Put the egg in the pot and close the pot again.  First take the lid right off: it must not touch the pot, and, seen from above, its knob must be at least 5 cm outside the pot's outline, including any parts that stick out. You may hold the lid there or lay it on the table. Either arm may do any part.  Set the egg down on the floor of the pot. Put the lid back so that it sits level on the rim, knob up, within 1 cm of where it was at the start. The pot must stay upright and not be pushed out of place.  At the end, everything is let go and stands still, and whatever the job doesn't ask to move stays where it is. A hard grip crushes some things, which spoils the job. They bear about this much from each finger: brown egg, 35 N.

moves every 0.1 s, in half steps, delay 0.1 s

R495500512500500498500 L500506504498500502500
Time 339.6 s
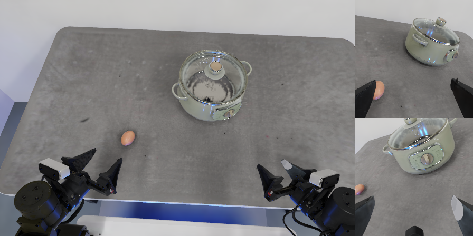C563 R563651293458539582587542525089 L458646297549530582586468460088

R491498524498498496500 L498512508498502504500
R489492551499500490500 L499526516495504510500
R481486567501500486500 L499534522495506514500
R483484567503500488500 L501530522497506514500
R484482569503500488500 L499532524497508516500
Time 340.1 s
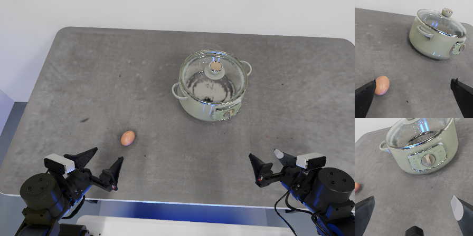C563 R559652303459546579589537525089 L458653300548537579588472460088

R480482571501498486500 L499538528495508518500
R478482575501498484500 L500544532493508518500
R487488553501500488500 L499528524497506514500
R487488555501500490500 L497528524497506514500
R483488565499498488500 L497534528495506516500
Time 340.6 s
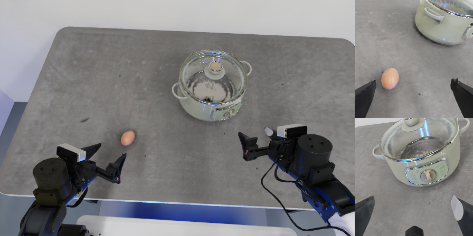C563 R554651318462551577592529526089 L457661306546548575588480458088

R478488575499498486500 L498544532493506520500
R485490553501498488500 L497530524497506516500
R487492553501498488500 L497528522499506514500
R481490565499498486500 L497532526497506514500
R478494573497498484500 L496540530495506518500
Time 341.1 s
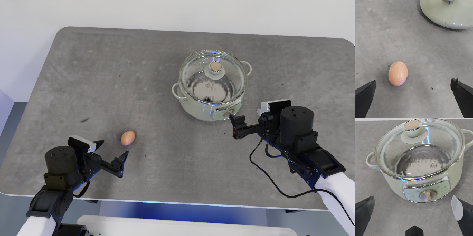C563 R549649333465556575594521528089 L456671312542558569589488456088

R487498549497498488500 L499526524497506514500
R489500549497498488500 L499518522499504512500
R483496563495498486500 L499518524499504512500
R478498573495498484500 L499526524497506512500
R487502549495498488500 L499516520501506510500
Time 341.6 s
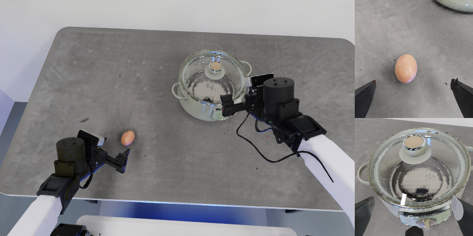C563 R544647348469560573595512530089 L455678316538566565588494454088

R486504547495498488500 L501512516500504508500
R485500555495498486500 L501512516500504508500
R485502555495498486500 L501514516498504506500
R490506539495498488500 L501508512500504506500
R492506530498500492500 L501504510
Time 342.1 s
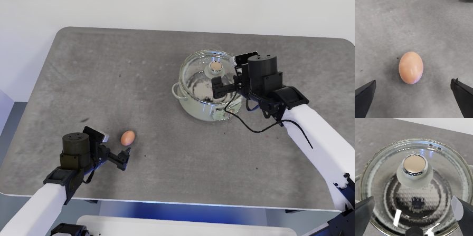C563 R540646359472564571595505532089 L455682319536569563588498452088

R493506528498500492500 L500502508
R495506526498500492500 L502502508500502502500
R497506522496500494500 L502502506
R497506518496500494500 L502502506
R497508514 L502502504
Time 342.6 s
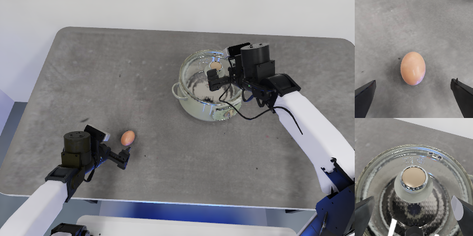C563 R538646365474566570594502533089 L455683320535569563588499452088

R497508514 L502500504
R497508516498500496500 L502500504
R497506516
R499508510
R500508504
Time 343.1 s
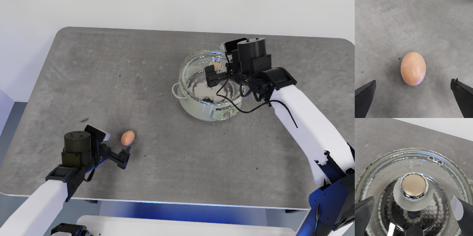C563 R537646367475567570594501533089 L455683320535569563588499452088

R502508504
R502508504
R502508504
R500508504
R502508504
R502508504
R502508504
R502508504
R502508504
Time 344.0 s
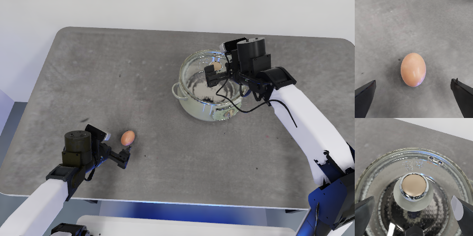C563 R537646367475567570594501533089 L455683320535569563587500451088

R502506504
R502502502
hold
hold
R498506508 L504510506498500502500
R497512514500500498500 L507520512
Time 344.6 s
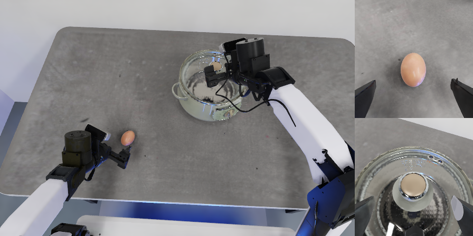C563 R537647368475568570594500533089 L455683320536570562587500451088

R495520520 L509530522
R493520524 L509532528
R493518524 L509530526
R495512518 L505520518
R497508516 L505516514
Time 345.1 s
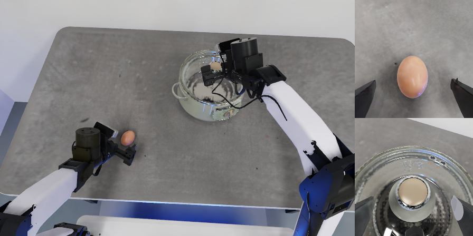C563 R536652372476569569594500533089 L458690325535570562587500450088

R497506514 L505516514
R497508512 L505514512
R497508512 L503510512
R497504512 L501508510
R497504510500500500490 L501510510500498500490
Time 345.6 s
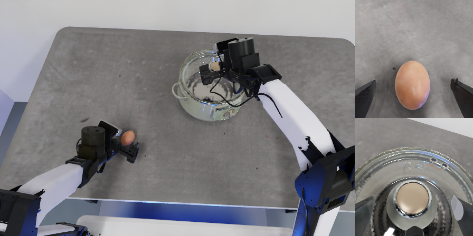C563 R535654375476568569594500533089 L460693328535570562587500450088

R499506510500500500490 L503512510500498500490
R498508506500500500486 L502508508500498500484
R500506504500500500481 L500504504500498500481
R500502502500500500481 L498502502500498500481
R500502502500500500481 L498502498498496500481
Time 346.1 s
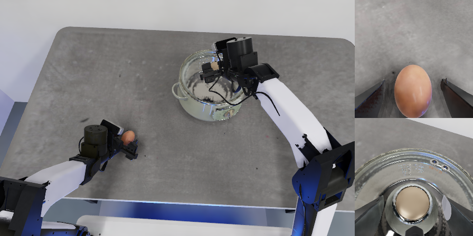C563 R535655376476568569594499533060 L460695329536570562586500450059

R500502502500500500481 L496502498498496500481
R500500502500500500481 L496502498498498500482
R500500502500500500481 L496504498498498500490
R500500502502500500481 L496504498498498500492
R502500502502500500490 L498504498498498500492
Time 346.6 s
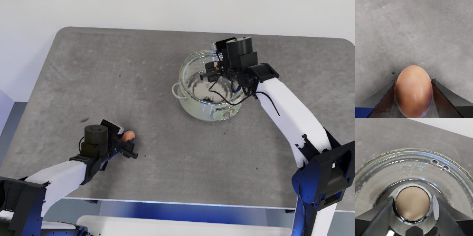C563 R535655376476569569594499533045 L460694329536570562587500450042

R502500502502500500490 L498502498498498500492
R500500502502500500490 L496502498
L496504496
L496504498
L496504498
L496502498
L496502498
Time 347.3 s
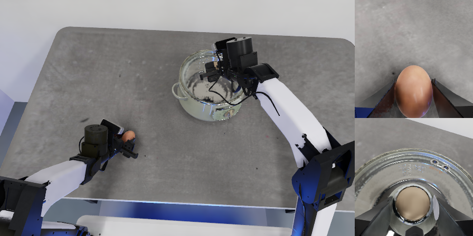C563 R534655376476568569594499533045 L460694330535570562587500450042

L496504496
L496504496
L496504498
L496504498
L496502496
L496502496
L496504496
L496504498
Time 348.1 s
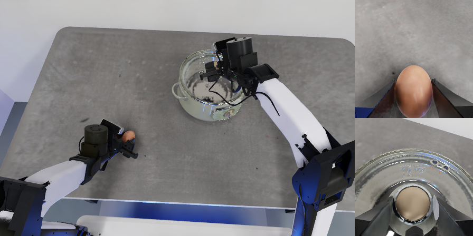C563 R534655376476568569594499533045 L460694330535570562587500450042

L496504498
R500494502 L498502498
R500488504504500502490 L498504498
R496468508510500503490 L493496490
R495448514514500505490 L489488485
R497416512514500505490 L491462476500500500490
R500384508516502505490 L496442468
R513392485514502507490 L515438481498504500490
R526422463510504507490 L532442496
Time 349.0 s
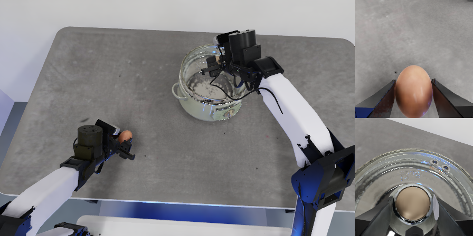C563 R536645376478566571595498532045 L461683326536569563586501449042

R537444446504506506490 L536444506498502498490
R522452471506506508490 L520466503
R521452475508506508490 L523470511
R524452467511506509490 L535464520
R534452454508506508490 L546450530500500500490
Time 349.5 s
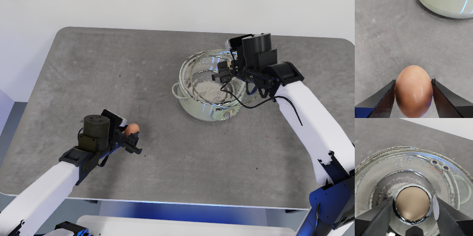C563 R544644364482571568596497529045 L470672329539568562584501446042

R523448475510506507490 L527472519
R519452477510506507490 L527476519
R522458469508504508490 L537470526498498500490
R530458458508506508490 L550458535
R519456477510504507490 L529474522
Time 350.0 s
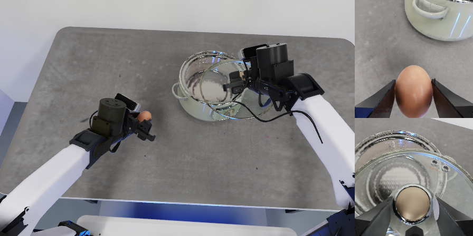C563 R552642353485573567597497524045 L480663336540568561583500445042

R515458479510504507490 L529478522500498500490
R519462475510504507490 L538474530
R528460464508506508490 L552464537500500498490
R517458481510506507490 L531478522
R513460483508504508490 L531484524500500500490
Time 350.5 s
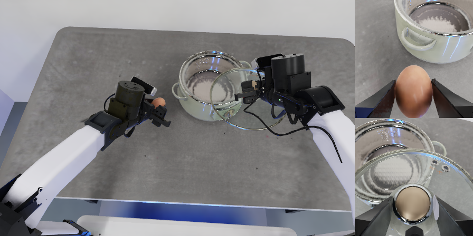C563 R558641345488574566598497521045 L490657342542567561582500443042

R515464477508504508490 L542482532
R522464467508506508490 L556472541
R513464481510504507490 L533484524
R513464485510504507490 L533492526500498500490
R515466483508504508490 L544494536500500500490
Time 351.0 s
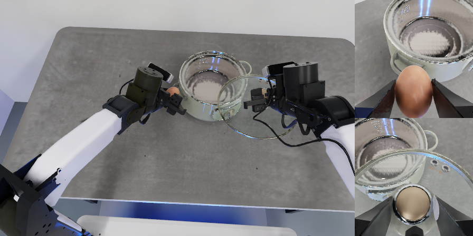C563 R563641338490575565598497518045 L500653349543567561582500442042

R521464475508504506490 L558492541
R509466485510502507490 L535494526
R507468486510502507490 L535504526500500500490
R509468485508502506490 L544512538
R515466479508502506490 L558518543502500500490
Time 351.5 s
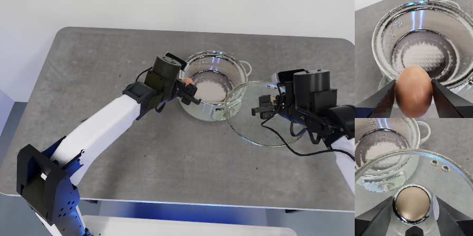C563 R567640332492577564599497515045 L513653358545566560580500440042

R509468489510502505490 L537512526
R505470490510502505490 L534514528500500500490
R505470490510502505490 L542518540
R511468485510502505490 L554530543500500500490
R508468492510502505490 L535526524
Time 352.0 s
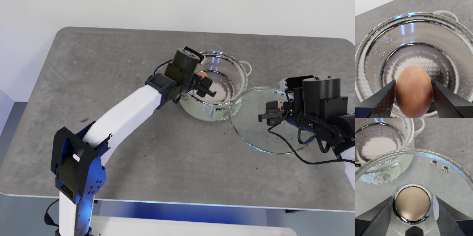C563 R571640327494577563599497512045 L525657366546566559579500438042

R504470494510500505490 L529526526
R504470492510500505490 L536528540502498498490
R507470490510502505490 L544542546
R504470496510500505490 L530532528
R502470498510500505490 L521536527
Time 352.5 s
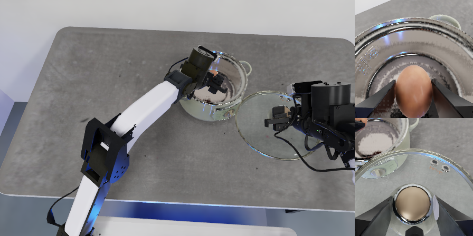C563 R574639324496578562599497511045 L534665373547566559578500437042

R502470496510500505490 L522544535
R502470492510500505490 L524558537
R502472496510500505490 L516560529
R500472498510500507490 L509546522
R498472502510500507490 L507534518
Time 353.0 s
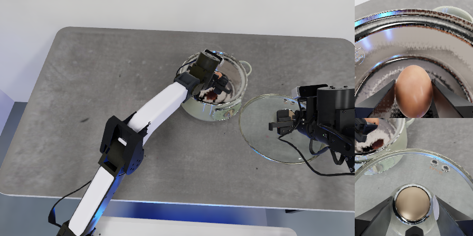C563 R576639321496579562599497510045 L539675380547566559578500437042

R496472502510500505490 L505526516
R494472504510500505490 L503522514
R494470504510500505490 L501520512
R496470504512500505490 L499520510
R496470504512498505490 L499520510
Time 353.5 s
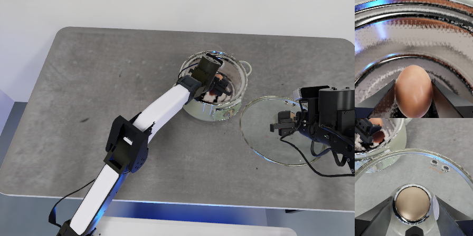C563 R576640320496579561600497509045 L541680381547566559578500437042

R494470506512498505490 L499512510
R494470508512500505490 L496516508
R492470508512500505490 L496516508
R492472508512498505490 L496516508
R492472508512498505490 L496516506
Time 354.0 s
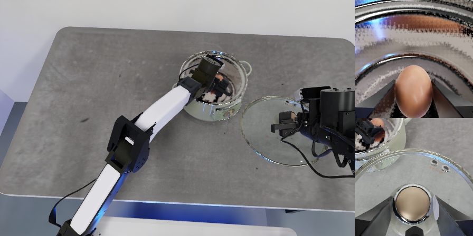C563 R577639320497579561600497509045 L541682382548565559578500437042

R492470508512498505490 L494510506
R492468508512500505490 L494510504
R492468508512500505490 L494510504
R492470508512500505490 L494510504
R495468510512498505490 L494510504
R495468510512498505490 L494510504
R495468510512500505490 L494510504
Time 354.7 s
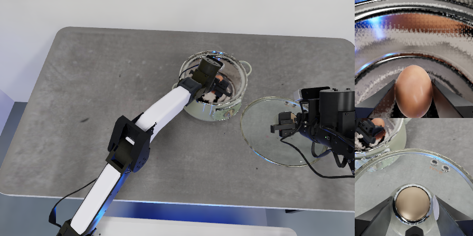C563 R577640320497579561600497509045 L542682382548565559578500437042

R492468508512500505490 L494508504
R492468508512500505490 L494510504
R493468510512498505490 L494510502
R495468510512498505490 L494510502
R495468510512500505490 L494510502
R493468510512500505490 L494510502
R493468510512500505490 L494510502
R493468510512498505490 L496508502498498502518
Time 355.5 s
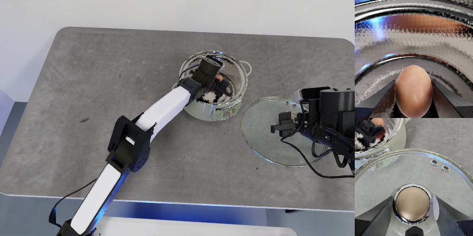C563 R577640320496579561600497510045 L542682382548565560578500438042

R493468510512498505490 L496508502498498502518
R493468510512500505490 L496508500498498502512
R495468510512500505490 L496506500
R495468510512500505490 L496506500
R493468510512498505490 L496506500
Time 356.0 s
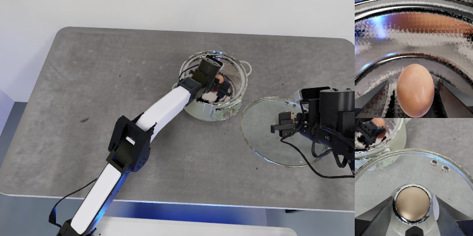C563 R577640320496579561600497510045 L541683383547565560578500438058

R493468510512498505490 L496506500
R495468510512500505490 L494494498500500500529
R495468510512500505490 L494482496500500500529
R495468510512500505490 L491452490500500500517
R493468510512500505490 L485432483
R493468510512500505490 L487440485
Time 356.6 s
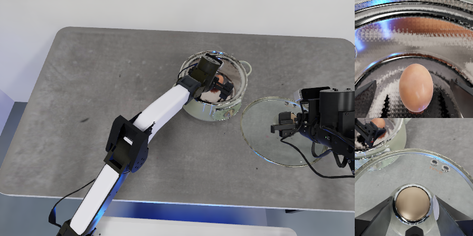C563 R577640320496579561600497510045 L540676381547565560579500438087

R495468510512500505490 L483446479
R495468510512500505490 L476452469
R495468510512500505490 L474440467
R495468510512500505490 L470442460
R495468510512500505490 L463460450
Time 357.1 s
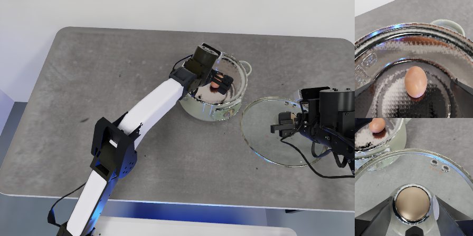C563 R576639320496579561599497510045 L534661374547565560579500438087

R494474508512500505490 L461466448
R493480510508498504490 L461468448
R491490515506498502490 L459476444
R487494517 L457482442
R479496527504496502490 L459484442
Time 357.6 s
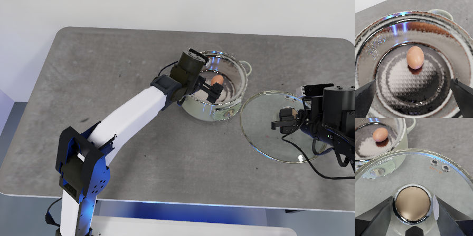C563 R575636322494576565599498510045 L523656360546566559579500438087

R474494537506496502490 L459484442
R470492544508496502490 L459486442
R463488552508494504490 L459486446
R457488562510494501490 L463484450
R455490566510494501490 L468486454
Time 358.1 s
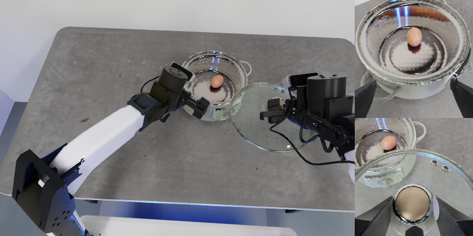C563 R567637332491574566599499515045 L512653347547566559579500438087

R453490567510494503490 L474486463
R455488566510494503490 L478486471
R454488569510492501490 L479486473
R468488546508494502490 L487492481
R466490546508494502490 L491496488
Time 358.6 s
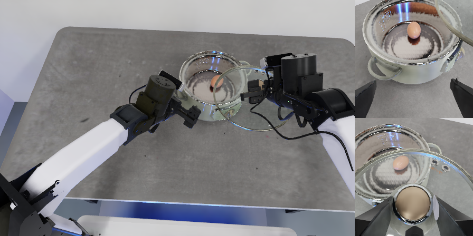C563 R557637346486571569598499520045 L507650340547565560579500438087

R461490554510494501490 L493498490
R449492567510492501490 L491496488
R464492546508494502490 L493496490
R466490546508494502490 L498498494
R461490554510494501490
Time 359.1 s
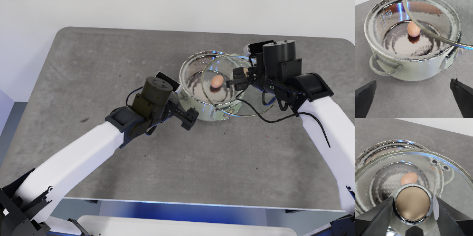C563 R550636357483569571597499524045 L506649338547565560579500438087

R453492561510492501490
R451496561510490501490
R451492565510490501490
R464492546508494502490
R468494538506494502490
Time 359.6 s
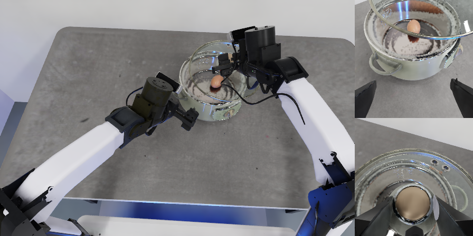C563 R540637370479565573596498529045 L506649338547565560579500438087

R466496540506494502490
R468504540508494502490
R472512530506494502490
R483520519504496502490
R489522513506496502490
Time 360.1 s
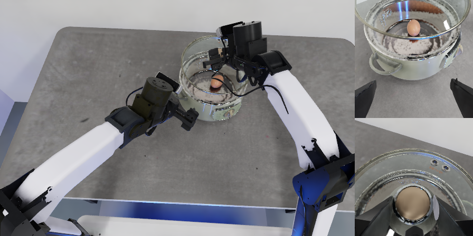C563 R535641377477564573595498532045 L506649338547565560579500438087

R492528506
R494530502502498502490
R496518500500498502490
R496508500500498502490
R498506500
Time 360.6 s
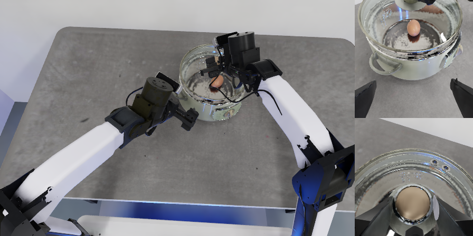C563 R534650377476566571594498533045 L506649338547565560579500438087

R498510500500500500490
R500508502
R498506502500500500490
R498510500
R498510500500500498490
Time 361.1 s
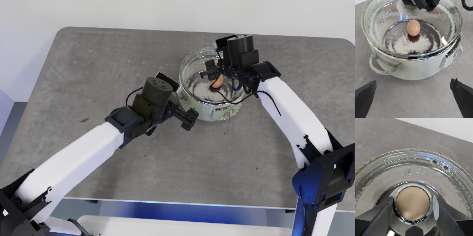C563 R535653376477568570594498533045 L506649338547565560579500438087

R498512502
R498510502
R496510502
R496504502
R496500502
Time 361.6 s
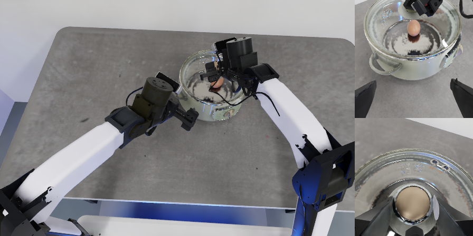C563 R535655376477568569595498532045 L506649338547565560579500438087

R496500502
R496500502
hold
hold
hold
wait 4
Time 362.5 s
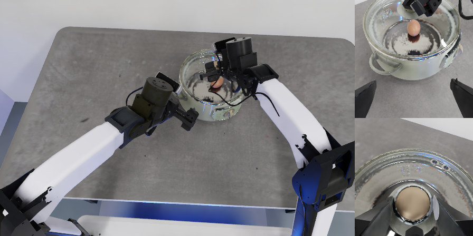C563 R535654376477568570595498533045 L506649338547565560579500438087

hold
R500502500498500500518
R500500500498498500518
R500506496496498500512
R505526488488500499500
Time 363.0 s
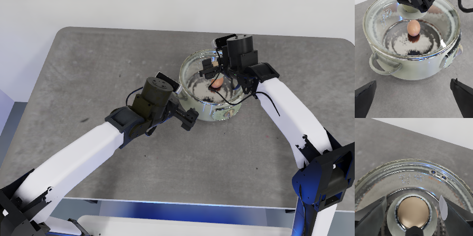C563 R534651378476564573594498533061 L506649338547565560579500438087

R507528486488500497500
R507528486488500497500
R507530486488500497500
R509522482488500497526
R511514475488500497526
R516496459488500497515
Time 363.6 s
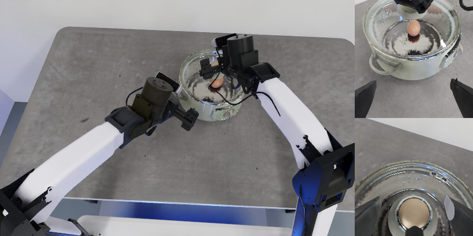C563 R534649377475563574594498533085 L506649338547565560579500438087

R521484445486500495500
R523476439486500495500
R523478439486500495500
R519496451484500495500
R516512461484502495500
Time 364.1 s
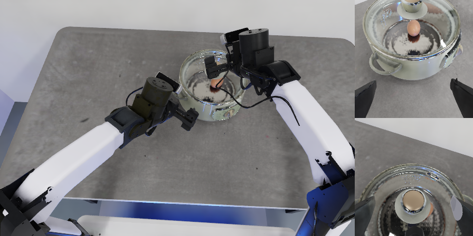C563 R537636368475562574594498533087 L506649338547565560579500438087

R511526473484502495500
R509528482486500495500
R509532485486500495500
R509532485486500495500
R509530487488502497500
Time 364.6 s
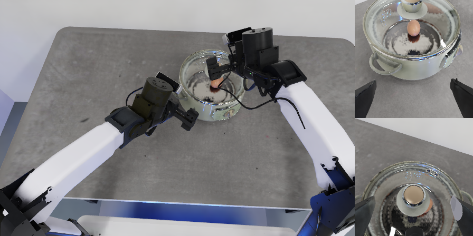C563 R537635367475563573594498534087 L506649338547565560579500438087

R509530487488502497500
R509530487488502497500
R509530487488500495500
R509530487488500495500
R509530487488502495500
R509530487486502497500
R509530487486502497500
R507530486488500495500
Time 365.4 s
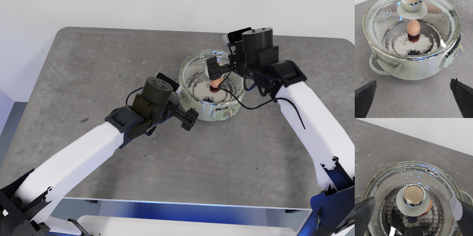C563 R537635367475563574594498533087 L506649338547565560579500438087

R509532487486500495500
R507532488486500495500
R507532488486502497500
R507536488486502497500
R507536488486500495500
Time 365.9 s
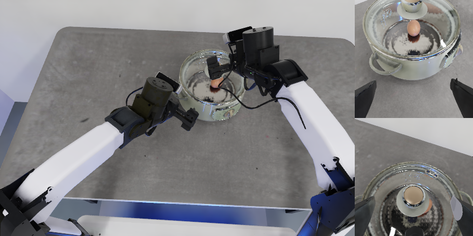C563 R537634367475563574594498533087 L506649338547565560579500438087

R507536488486500495500
R507536488486500495500
R507536488486502497500
R507536488486502497500
R507536488486500495500
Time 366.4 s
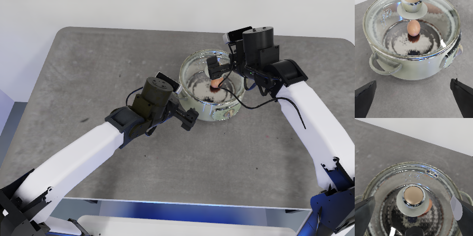C563 R537634367475563574594498533087 L506649338547565560579500438087

R507536488486500495500
R507536488486500495500
